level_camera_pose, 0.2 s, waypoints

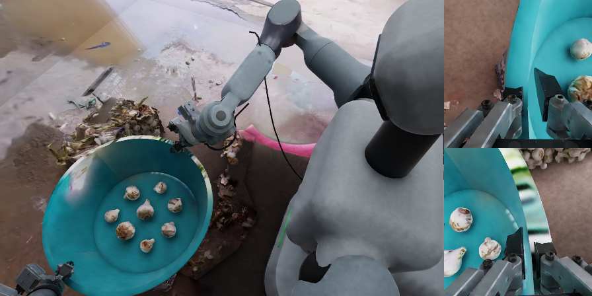R -184 738 439, -57 81 13, 57 27 78, 8. L -439 748 61, -30 84 46, 51 -26 82, 13. Camera 1145, 0 85 52, 100 0 0
R454684360443581513557527578008 L390687265470584546551474582013

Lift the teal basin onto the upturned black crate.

R452684359441579512555529578000 L391684271470581550553471580000
